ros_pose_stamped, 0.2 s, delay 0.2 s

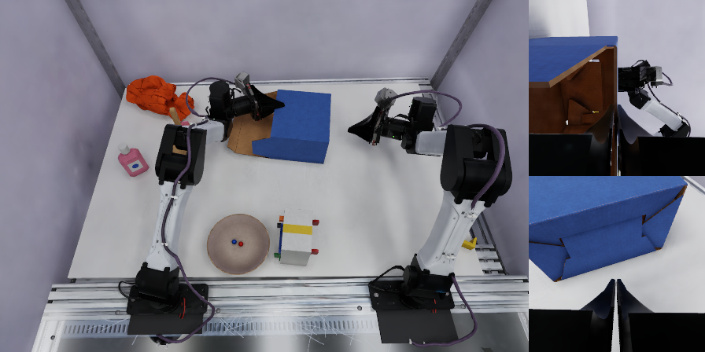R 473 -217 86, 45 87 -19, 88 -47 -4, 0. L 550 5 118, 33 -94 0, 0 0 100, 3. Camera -137 47 855, 50 1 -86, -1 -100 -2
right_pose: {position: {x: 0.4726, y: -0.2169, z: 0.0859}, orientation: {x: -0.666, y: -0.387, z: -0.538, w: 0.342}}
right_gripper: {position: 0.0000}
left_pose: {position: {x: 0.5498, y: 0.0054, z: 0.1179}, orientation: {x: 0.699, y: 0.119, z: 0.119, w: 0.696}}
left_gripper: {position: 0.0026}

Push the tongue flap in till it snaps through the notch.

right_pose: {position: {x: 0.4750, y: -0.2224, z: 0.1096}, orientation: {x: -0.652, y: -0.400, z: -0.551, w: 0.335}}
left_pose: {position: {x: 0.5365, y: 0.0224, z: 0.1618}, orientation: {x: 0.724, y: 0.098, z: 0.109, w: 0.674}}
left_gripper: {position: 0.0000}
